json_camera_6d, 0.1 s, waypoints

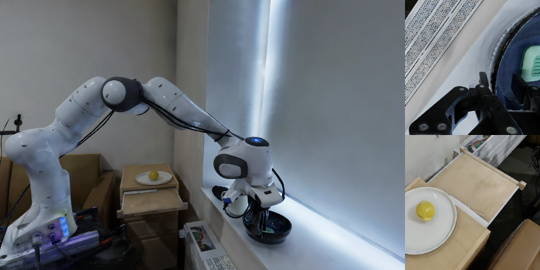R 205 339 705, 13 93 33, 55 -35 76, 37. Camera 568, 2 -99 -13
{"arm": {"position": [0.205, 0.339, 0.705], "rotation": [-0.825, -0.078, 0.559, 0.548, -0.346, 0.761], "gripper": 0.037}}

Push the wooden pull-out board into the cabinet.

{"arm": {"position": [0.182, 0.292, 0.693], "rotation": [-0.829, -0.102, 0.550, 0.550, -0.328, 0.768], "gripper": 0.036}}
